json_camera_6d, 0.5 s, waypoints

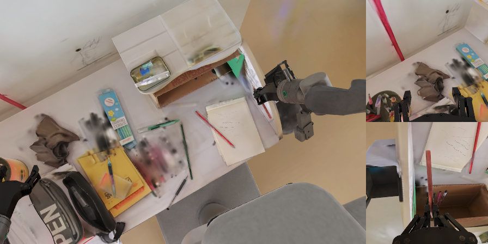R 213 -85 938, -30 -10 95, -79 58 -19, 5. L -410 120 830, -2 -68 73, 100 -1 1, 72. Camera 1058, 0 -19 -98
{"right": {"position": [0.213, -0.085, 0.938], "rotation": [0.529, 0.811, 0.250, -0.794, 0.577, -0.193], "gripper": 0.005}, "left": {"position": [-0.410, 0.120, 0.830], "rotation": [0.004, -0.733, -0.680, 1.000, -0.008, 0.014], "gripper": 0.072}}

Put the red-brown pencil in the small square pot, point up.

{"right": {"position": [0.235, -0.117, 0.899], "rotation": [0.605, 0.541, 0.584, -0.573, 0.805, -0.152], "gripper": 0.000}, "left": {"position": [-0.410, 0.120, 0.830], "rotation": [0.004, -0.733, -0.680, 1.000, -0.008, 0.014], "gripper": 0.072}}
